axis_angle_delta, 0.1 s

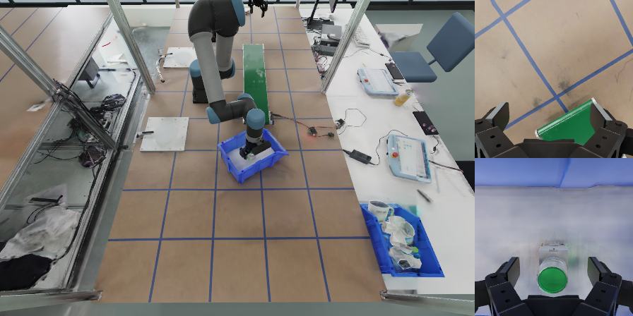R 296 -853 65, -1 0 -100, -86 -51 1, 72. L 374 236 231, 0 0 -100, 83 -56 0, 85. Camera 216 -1420 996, 0 50 -86, 100 -1 0

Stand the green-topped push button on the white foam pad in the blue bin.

right position: 0.0 -0.1 1.8; rotation: 0.66 -0.75 -0.03 0.1; gripper: 8.5
left position: 0.0 0.0 0.0; gripper: 8.5
